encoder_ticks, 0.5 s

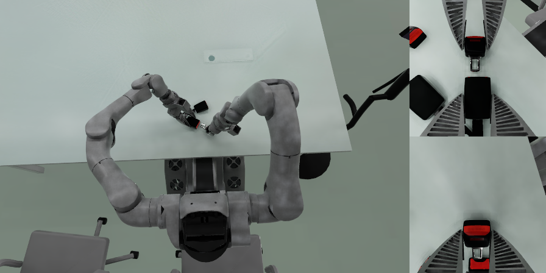R joints 44 2 -164 -119 -51 1 -1, 415 -47 33, 13 23 -97, -88 48 -1, 49. L joints 10 41 97 -75 -23 -4 -69, 470 64 25, -24 -44 -86, -88 48 0, 48. Camera -6 -11 1284, 29 0 -96, -3 -100 -1
2554,2065,180,700,1471,2055,2038,49,2163,2512,3153,1199,1785,2000,1260,48

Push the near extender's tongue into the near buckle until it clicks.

2536,2031,212,710,1456,2095,2060,5,2163,2512,3153,1199,1785,2000,1260,5
